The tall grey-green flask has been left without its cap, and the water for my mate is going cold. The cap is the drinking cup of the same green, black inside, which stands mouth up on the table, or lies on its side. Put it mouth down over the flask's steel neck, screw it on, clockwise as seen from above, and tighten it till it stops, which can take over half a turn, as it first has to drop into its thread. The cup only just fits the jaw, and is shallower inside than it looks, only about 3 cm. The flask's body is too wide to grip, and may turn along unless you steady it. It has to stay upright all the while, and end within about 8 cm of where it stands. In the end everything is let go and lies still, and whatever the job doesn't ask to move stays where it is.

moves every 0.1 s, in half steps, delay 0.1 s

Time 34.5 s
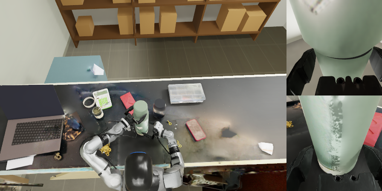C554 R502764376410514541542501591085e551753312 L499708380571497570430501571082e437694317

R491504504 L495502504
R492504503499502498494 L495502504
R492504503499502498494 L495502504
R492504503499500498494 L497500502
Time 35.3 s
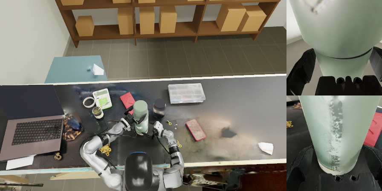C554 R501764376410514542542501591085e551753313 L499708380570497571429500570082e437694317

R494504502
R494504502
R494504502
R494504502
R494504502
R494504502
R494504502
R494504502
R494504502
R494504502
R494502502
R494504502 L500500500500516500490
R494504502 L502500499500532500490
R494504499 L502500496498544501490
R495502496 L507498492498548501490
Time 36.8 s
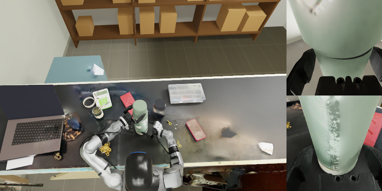C554 R501764377411514543544501590083e550753313 L498709381579497561439499579083e437695317

R496502495 L508498491498534501490
R498500497 L510498490499518498490
R496500495 L512498489499508498490
R496500495 L512498489499508498490
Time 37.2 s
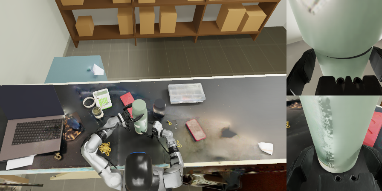C554 R501765377411515544544501590082e550753313 L498709381585497552448499585082e437697318

R496500495 L512498489499508498490
R498500497 L512498489499508498490
R498500497 L511498492499506498490
L510498493
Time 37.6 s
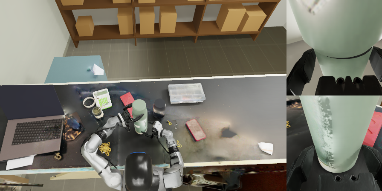C554 R501765377411515543544501590081e550753313 L498709381586497551449499586082e437697319

L508498494
L508498494
L508498494
L506498495
L506498495
L506498495
L505498496
L505500496
L505498496
L505500496
L505500496
L505498496
L505498496
L505500496
R499500498500500500514 L499498498
L494498502
R503500498 L492498503499502498514
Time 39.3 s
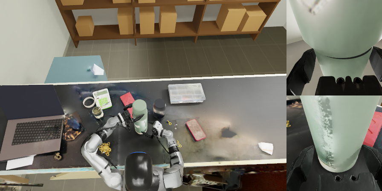C554 R501765377411515543543500590084e550753313 L498709381587497550450499587082e437697319

R508498497 L494498505
R524496489 L493492508
R543494484 L485476516506490498500
R564490482 L480444517508488497500
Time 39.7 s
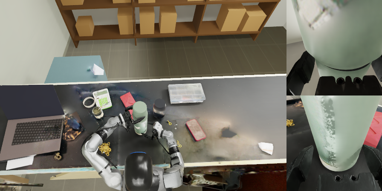C554 R502765373409516539540501592084e552753311 L500711379590501545455503589084e438696319

R574484485501508502500 L480416517509488496500
R555486494501508502500 L480398517511488494500
R531488505501508502500 L478400521510488493500
R517494510500508503500 L475424521508486494500
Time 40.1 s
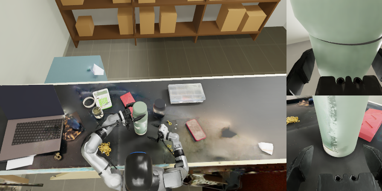C554 R509763370409515539539501592084e557753307 L501700378590502544456502590084e438692317

R518498511500508500500 L465442513508486494500
R518498511500508500500 L455452506508488494500
R518498511500510500500 L452456503510488493500
R514498509500508500500 L455464506508488494500
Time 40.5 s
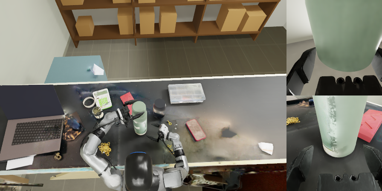C554 R510763370410514540541501591084e557753307 L498695377590502543457503590084e438690315

R509500506 L459468508509486496500
R504500502 L463476510508486497500
L461476511508486497500
L461476511508486497500
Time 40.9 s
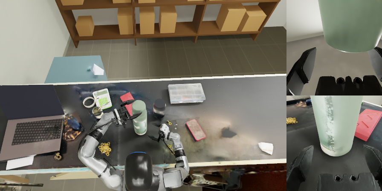C554 R511763371410515542542501591084e557753307 L496693375590500543457503590084e436690312

L460476513508486497500
L463480515508486497500
L470482517508486497500
L471482519508484497500
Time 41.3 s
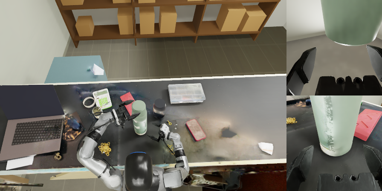C554 R511763371410515542542501591084e557753307 L494692374590500543457503590084e435690311

L473480520508484497500
L474482519508484497500
L473482520508484497500
L479484515508488497500
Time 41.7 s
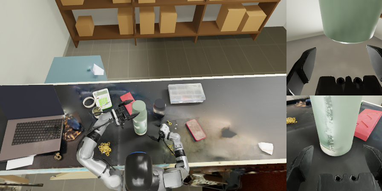C554 R511763371410515542542501591084e557753307 L493692375589500545455503589084e435690311

L486488511506492498500
L492492506
L497496502
hold
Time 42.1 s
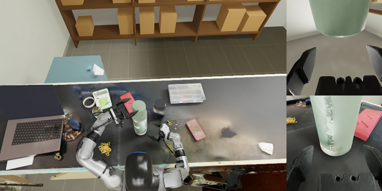C554 R511763371410515542542501591084e557753307 L490690377587498549451501587084e435690310

hold
hold
hold
hold
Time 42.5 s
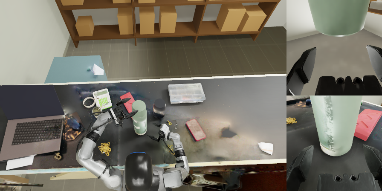C554 R511763371410515542542501591084e557753307 L490690377587497549451501587084e435690310

hold
hold
hold
hold
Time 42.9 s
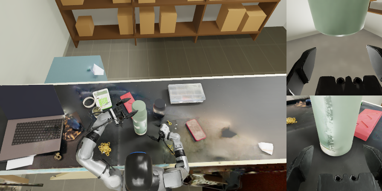C554 R511763371410515542542501591084e557753307 L490690377587497549451501587084e435690310

hold
hold
hold
hold
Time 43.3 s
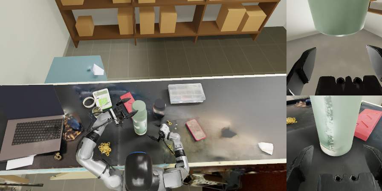C554 R511763371410515542542501591084e557753307 L490690377587497549451501587084e435690310

done
